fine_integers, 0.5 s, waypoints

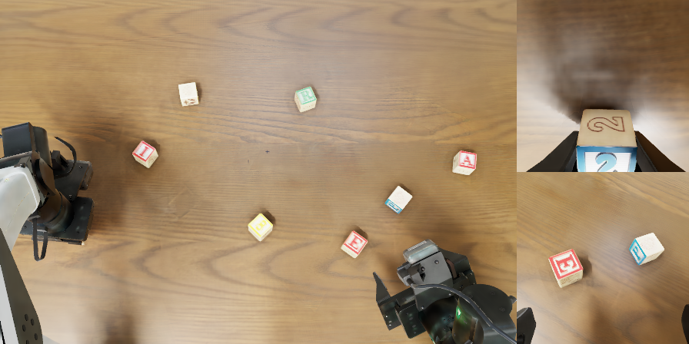R 181 -201 101, 77 25 -59, 42 -89 17, 89. L 249 319 24, -2 0 -100, -10 -100 0, 30. Camera 37 20 914, 34 0 -94, 0 -100 0
18053,-20080,10093,-26610,-7189,-13957,8940,24878,31917,2393,31375,-1527,-339,2992

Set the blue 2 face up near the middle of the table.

18055,-20079,10100,-26609,-7189,-13960,8940,27000,29091,7542,31667,-1365,1201,1948
